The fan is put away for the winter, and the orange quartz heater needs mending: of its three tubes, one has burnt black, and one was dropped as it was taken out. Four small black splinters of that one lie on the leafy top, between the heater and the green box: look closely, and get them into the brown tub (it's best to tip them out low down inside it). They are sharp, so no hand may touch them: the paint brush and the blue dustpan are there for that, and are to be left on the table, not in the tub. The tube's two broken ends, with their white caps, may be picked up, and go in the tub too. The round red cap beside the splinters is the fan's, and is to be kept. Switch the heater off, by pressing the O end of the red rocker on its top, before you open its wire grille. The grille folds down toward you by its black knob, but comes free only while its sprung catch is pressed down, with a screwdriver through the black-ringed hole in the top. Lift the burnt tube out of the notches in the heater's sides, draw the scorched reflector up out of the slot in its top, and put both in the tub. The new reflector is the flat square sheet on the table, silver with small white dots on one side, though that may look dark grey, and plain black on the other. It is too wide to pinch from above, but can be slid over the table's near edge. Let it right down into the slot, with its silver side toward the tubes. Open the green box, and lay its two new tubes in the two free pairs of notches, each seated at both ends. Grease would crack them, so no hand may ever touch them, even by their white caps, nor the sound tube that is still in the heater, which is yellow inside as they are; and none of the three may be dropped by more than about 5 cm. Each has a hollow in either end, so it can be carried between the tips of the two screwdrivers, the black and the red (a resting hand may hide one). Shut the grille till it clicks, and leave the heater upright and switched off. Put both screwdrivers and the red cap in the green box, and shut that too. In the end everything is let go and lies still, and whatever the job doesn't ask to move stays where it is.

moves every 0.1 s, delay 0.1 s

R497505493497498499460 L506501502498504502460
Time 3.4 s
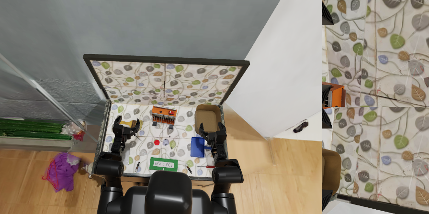C564 R570750357494529596600499507094e575778237 L452750362518528594598499481095e436779244

R494509485493497498460 L513501503497509505460
R492512478490496496460 L517499505497512506460
R489513474489494496465e527494498 L518501505496512507460
R492511478492495496482 L514500505496510506460
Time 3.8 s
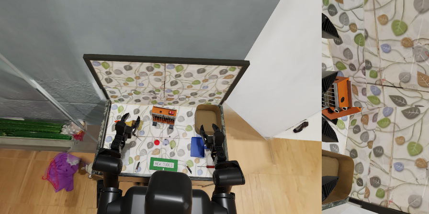C564 R565755350489540591599498512054e578777238 L458751363528534590595504469053e429777251

R497516473488496495491e557480505 L516499505496510506460e473486525
R495520467485496494500e562474508 L517500505496512506466e471483526
R496518467485495495500e562471506 L511499506497510506480
R495520461483494494500e568462502 L514500505497510506493
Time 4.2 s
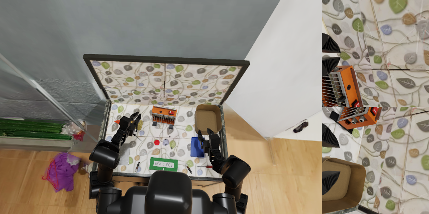C564 R561760343486549586598495519041e592772238 L465751365539541582588509454003e420771261

R495524459481494493500e569455500 L518501505496512507500
R494525464482494494500e557457500 L514501505496510506500
R493524470485494494500 L515500505496510506500
R490521471487494495500 L517501504496512507500
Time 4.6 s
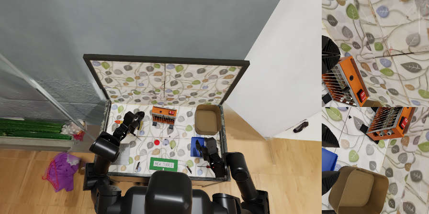C564 R558767329483567572596493528041e614757238 L471751366547549573579513440000e413764271

R490517475489495496500e526469505 L513500505497510506500
R490516475489495496500e525467509 L514501505496510506500
R489518471488494495500 L517502505495512506500e481466524
R490516475490495496500 L514500505497510506500e481466521
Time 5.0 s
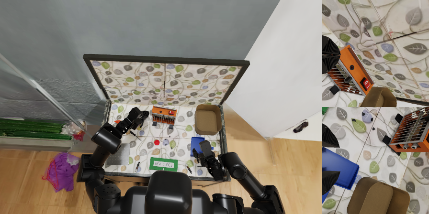C564 R553775318483580558593494536041e624745241 L478752367554558561567515427000e407754280

R490516475489494496500e511477515 L511500507497509507500
R489518472488494496500e511476520 L516501505496512507500
R492516475490495496500 L513500506497510506500
R491516474489495496500 L512500506497509506500
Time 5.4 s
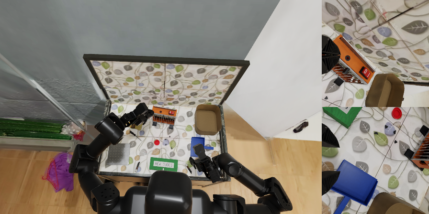C564 R549781308483589543590496544041e627738248 L485753369558565549553516417000e402741288

R489518473487494495500e496498521 L516501505496511507500e499464521
R489516476489494496500e497496520 L513500506496510506500e500466519
R494522483493496497500 L512500507496511507500
R495530485494497498500 L516502506496512508500
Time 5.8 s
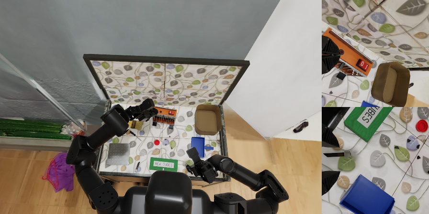C564 R545788298486595528586498551041e626738254 L491753370559573536538515409000e403729296

R495525487494498499500e498502504 L514501505497509506500
R497524493497499500500e501497503 L516501505496511506500
R501528500 L520501507495514508500
R501519497 L523501508495516509500
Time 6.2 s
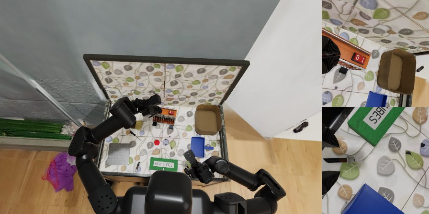C564 R543799295486596524585499553041e625739255 L498754371556580521520512403000e408719303

R500507496 L520501508495515509500
R499501499 L511501506497508506500
Re502492506 L510500505498507505500
Re503491507 L510501504497508505500
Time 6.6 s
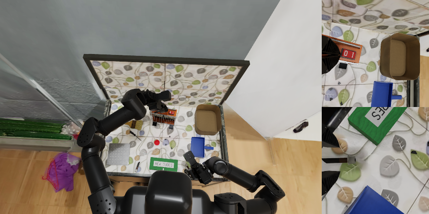C564 R543802294486596522585500553041e625740254 L505754373551586506501507400000e419711310

L511501504498508505500
L508501505498506504500
L505500503499503502500
L504500503499503502500
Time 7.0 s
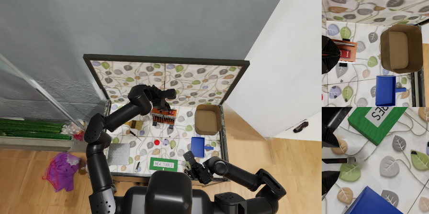C564 R543802294486596522585500553041e626738255 L509755374546589498490503401000e427707313

L505500502499504503500
Re502493505 L507500502499505503500
Re502492506 L507500502498505503500
L504501503499503502500
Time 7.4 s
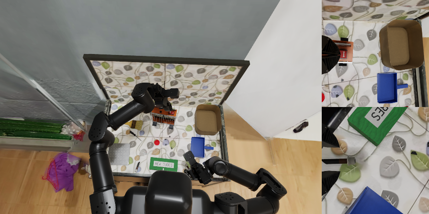C564 R543802294486596522585500553041e626737256 L512755375543590493484500401000e431705314

L502500502
hold
hold
hold
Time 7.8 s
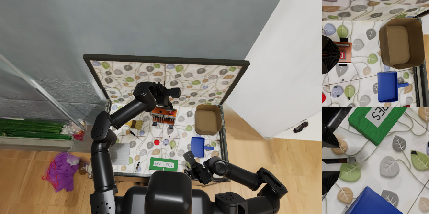C564 R543802294486596522585500553041e627736256 L513755375542591492482500402000e434705315

L500508500
L501516500
L501522500
L501522499
L501516499
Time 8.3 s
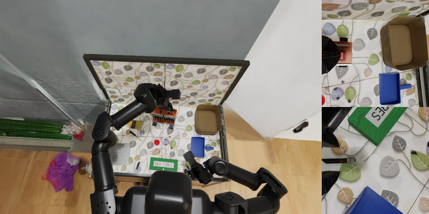C564 R543802294486596522585500553041e627736256 L513760375541591493482500402000e434707315

L500511499
L500508500
L500509500
L500506499
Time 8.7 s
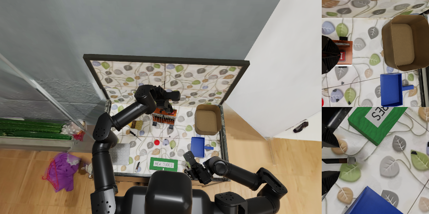C564 R543802294486596522585500553041e627736256 L513764375542591493482500402000e434709315

L500504499
L500503499
L500503499
L500503499
L500503499
L500503499
hold
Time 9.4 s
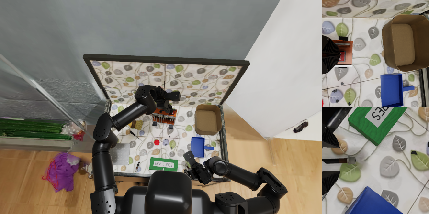C564 R543802294486596522585500553041e627736256 L513765375542591493482500402000e434710315

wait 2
R502507499499499499500 L496492500
R504514498499497499500 L492484501
R502519498 L490476503
R501520498 L490473505
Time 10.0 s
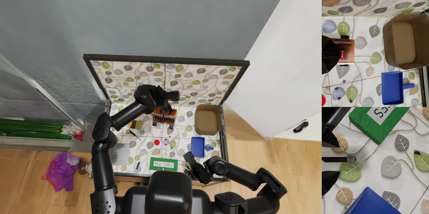C564 R544806294486597522583499555041e626736256 L511762375541591492482499402000e433709315

R500512498499500500460 L495481504
R500504498499500500460 L498490503
R499501499500500500469 L499495501
R499501499500500500489 L499495501
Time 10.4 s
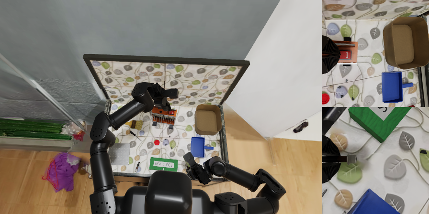C564 R545810294487597522583499555010e626738255 L510758376541591492482499402000e432706315

R499501499500500500491 L500495502
R499501499499500500491 L500495502
R499501499499500500491 L500495502
R499488499 L500495502
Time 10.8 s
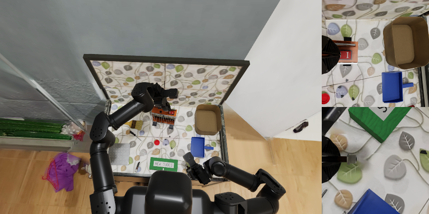C564 R545810294487597522583499555010e626737255 L509758376541591492482499402000e432706315

R500476499 L500495502
R500459502 L500495501
R500448504 L500495501
R499454505 L500495501
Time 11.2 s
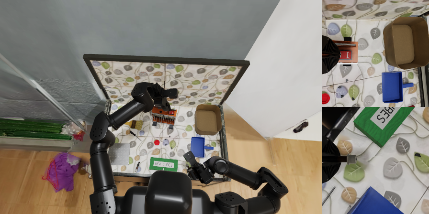C564 R544798292487597519583501555010e627734258 L509758376541591492482499402000e432706315

R500465505 L500495502
R500482503e504485505 L500495502
R500494504e503489502 L500495502
L500495502
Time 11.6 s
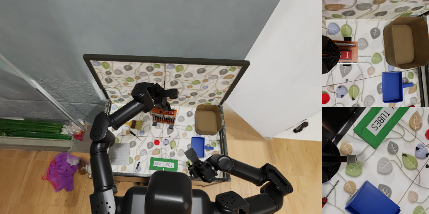C564 R544786294486597521583500555010e628728261 L509758376541591492482499402000e432706315

L500495502
L500495501
L500497500
hold
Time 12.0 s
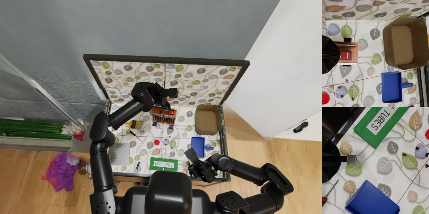C564 R544786294487597521583499555010e629727261 L509757376541591492482500402000e431706314

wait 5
R503499508502499502491 L491500497499497498540
R506497517504497504491 L482501492499494495540
R512495530506496504491 L466504485500490491540
R513495536507495505491 L457506478500487489534
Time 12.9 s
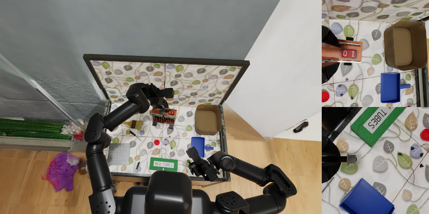C564 R545786298481595524581501559010e630725259 L504756374547588495489500401032e423708311

R515494539507495506491 L447507474499484487522
R516493539507495506491 L445507471499483485512
R516493540508495506491 L441509471499482484500
R515494538508495506491 L442511470500482484500
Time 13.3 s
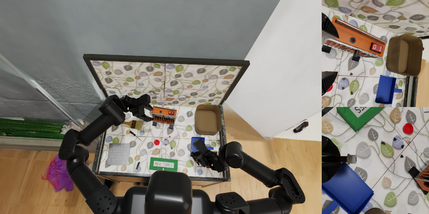C564 R551783314470590531575502566010e633719255 L482758365564577508513499401059e396716293

R516494539507495506491 L447518473499481488500
R516494541508494506491 L451524475496481492500e469495438
R517495543507493504491 L462525479492480500500e483492461
R517497541504491503491 L467526484488477508500
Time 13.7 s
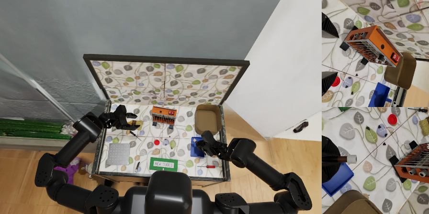C564 R557781330459583538568500573010e635715251 L460764356570567525541493409059e379717269

R516497543502489500491 L475524485488478510500
R517498543501488497491 L474525487488478510500
R514498542499487495491 L475529487487478509500
R514499540497487492491 L476530488487477509500
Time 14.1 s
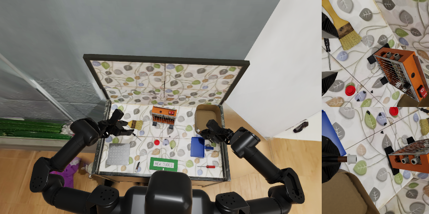C564 R565780347454583531554498584010e631720258 L448774351549581533570486430059e377716265

R513499542496485490491 L477532488487477509500
R515499545497484490491 L477531489487478509500
R517502545497484489491 L476534487487478509500
R518503544496484488491e467498544 L477534487487477509500
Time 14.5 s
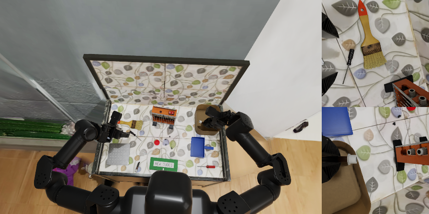C564 R571780364461590517532496595010e623721275 L438786346525592531591488461059e378719268

R516508541496485489491e463500541 L478533486487477509500
R515513538496487491491 L479533486487479509500
R514527529497491494491 L484527489490484507500
R510538522499495496491 L490520492493488504500
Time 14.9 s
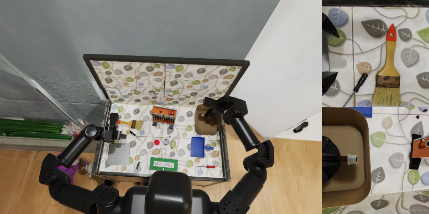C564 R577784379472596504509499600010e609721292 L428797342504598520600498493059e380723269

R508548510499499497491 L495511495496494502500
R503551502 L499506496
R502542498 L501503498
R501532498 L501503498
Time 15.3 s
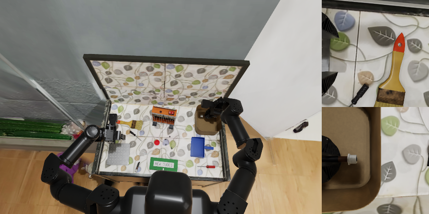C564 R579802384474597502506499600010e600726297 L426801341499599516600500501059e381724270

R500516500500500500516 L501503498
R500507499499500500516 L501503498
R500501500500500500513 L501503498
R499500500500500500506 L501502499
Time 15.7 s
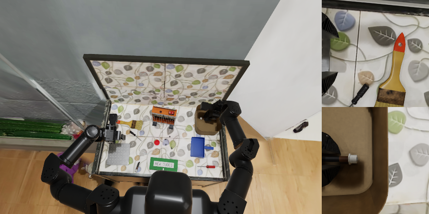C564 R579808383474597502506500600021e597728298 L426801341499599515600500501059e381724270

hold
hold
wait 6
R500487500
R500474500
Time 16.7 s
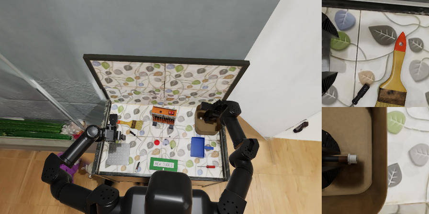C564 R579807383475597501506500600025e597727298 L426801341499599515600501501059e381724270

R499453502
R498440502
R485443493502496502500
R473453482503492502500
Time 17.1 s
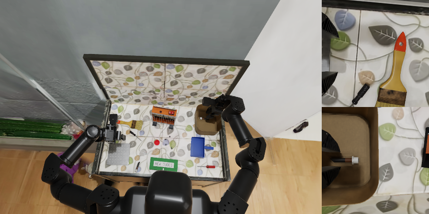C564 R578789382474597501506501600025e603722296 L426801341499599515600501501059e381724270

R458477470503487502509
R448494464503485503509
R445505458502484503507
R446505457502484503500
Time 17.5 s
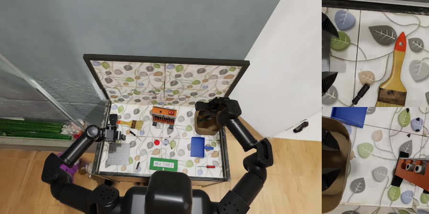C564 R561781371471596500489496599032e611721291 L426801341499599515600501501059e381724270

R446505457502484504500
R446506457503484504500
R448506457503485503500
R448506457502485502500
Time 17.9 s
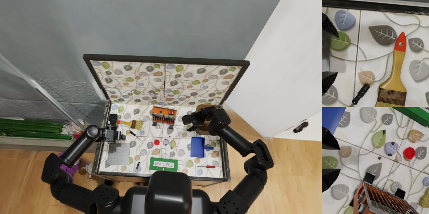C564 R539783355467594498468491594033e612724289 L426801341499599515600501501059e381724270

R445506456502484503500
R445506456502484503500
R447506457502484503500
R446506457502484503500e478518508
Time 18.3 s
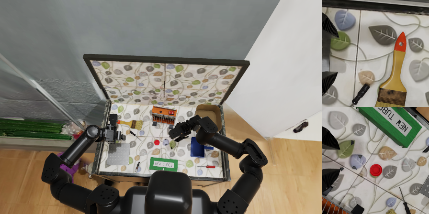C564 R517785338464593494449486585033e607729291 L426801341499599515600501501059e381724270

R447506456502485503500e474519509
R445506455502485504500
R447505457502484503500
R447506456502484503500
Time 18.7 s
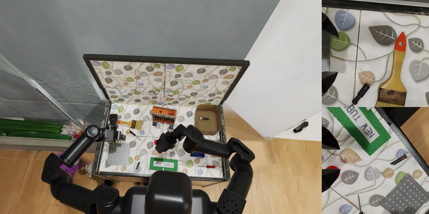C564 R494787322462592489432480571033e596735295 L426801341499599515600501501059e381724270

R448506457502485503500
R448506457502485503500
R454506462502486502500
R460505467502488502500
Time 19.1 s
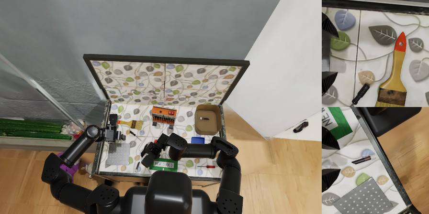C564 R472789306461591484420475554033e581739300 L426801341499599515600501501059e381724270

R471514477501491502500
R479523482501494501500
R491530491
R497530494
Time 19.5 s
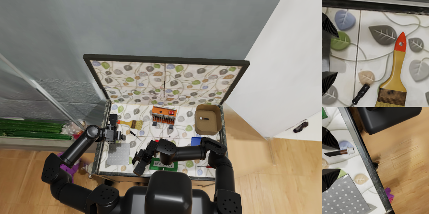C564 R461795297461590482415472544033e571742300 L426801341499599515600501501059e381724270

R501520500
R501508499
hold
hold
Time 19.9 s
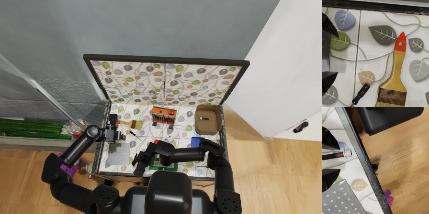C564 R460802297461590482415472544033e570744299 L426801341499599515600501501059e381724270

hold
R500507500500498500500
R501515500500496500500
R502520501
R501521500
R501512499500500500467
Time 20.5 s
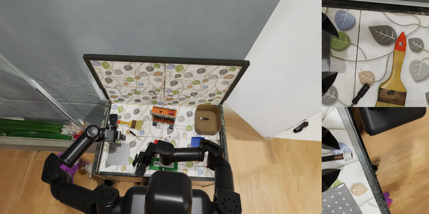C564 R460807297462590481413472541033e570745299 L426801341499599515600501501059e381724270

R501504499499500500467
R500500500500500500476
R501500501500501500491
R501500501500501500491
